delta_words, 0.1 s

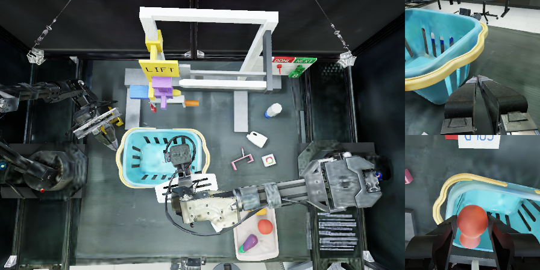R -21 707 -28, -5 97 25, -98 0 -20, 36. L -261 799 79, 50 22 -84, -86 0 -51, 0. Camera 899, 3 99 14, 100 -3 0

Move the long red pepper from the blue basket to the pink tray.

R right 34 up 6 near 28 ccw 1 tipleft 1 close 36 L right 0 tipaway 0
